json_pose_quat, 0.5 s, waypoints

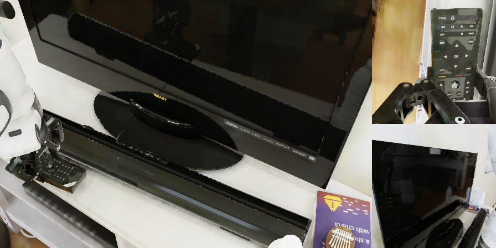R 284 145 40, 11 4 -99, 95 30 12, 54. Camera 91 -446 766, 49 47 -73, 70 -72 0
{"arm": {"position": [0.284, 0.145, 0.040], "rotation": [0.035, 0.588, 0.807, 0.048], "gripper": 0.054}}

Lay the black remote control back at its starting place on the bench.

{"arm": {"position": [0.280, 0.144, 0.050], "rotation": [0.032, 0.591, 0.805, 0.039], "gripper": 0.014}}
